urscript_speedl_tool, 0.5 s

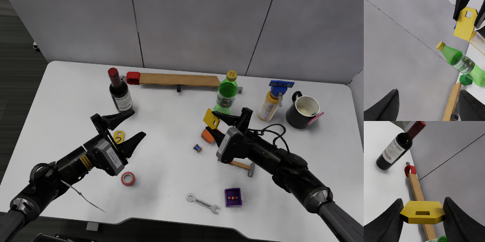R 83 657 336, -68 28 68, 34 -70 63, 37. L -115 632 314, 76 7 65, 35 79 -50, 59. Camera 938, 0 89 46, 100 0 0

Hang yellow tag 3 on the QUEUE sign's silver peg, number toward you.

speedl(in_tool([-0.171, 0.080, -0.032, -0.36, -0.79, 0.82]), a=5) # right
rq_move(188) # right
speedl(in_tool([-0.030, -0.098, -0.086, 0.42, -0.54, -0.89]), a=5) # left
rq_move(102) # left
